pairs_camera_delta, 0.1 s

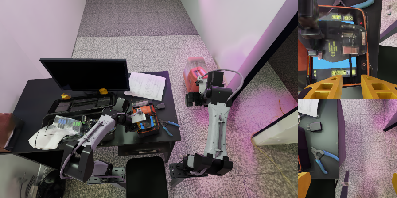R 253 7 798, -1 9 100, 100 -4 2, 94. L -63 152 921, 58 35 74, 22 81 -55, 20. Camera 973, -1 -56 -83

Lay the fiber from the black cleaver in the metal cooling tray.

R: position x=+0 y=+0 z=+0 | L: position x=+6 y=+5 z=+11 rotation rx=-0.5 ry=-1.2 rz=-0.2
